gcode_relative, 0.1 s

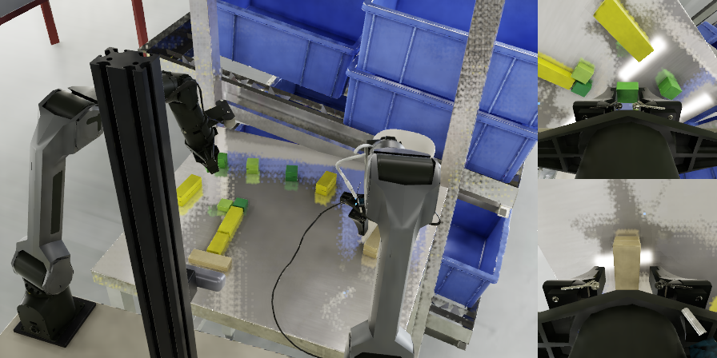R 363 -231 32, 13 -3 -99, 21 98 -1, 53. L 417 164 79, 22 -17 -96, 76 64 6, 26. Camera -555 -334 887, 74 27 -62, 34 -94 -1

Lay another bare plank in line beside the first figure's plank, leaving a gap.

T1 G91 G1 X0.0 Y0.0 Z0.0 A0.1 B0.3 C0.0 S15.3
T2 G91 G1 X-13.9 Y-3.3 Z-2.2 A-0.7 B-0.9 C-8.2 S15.5
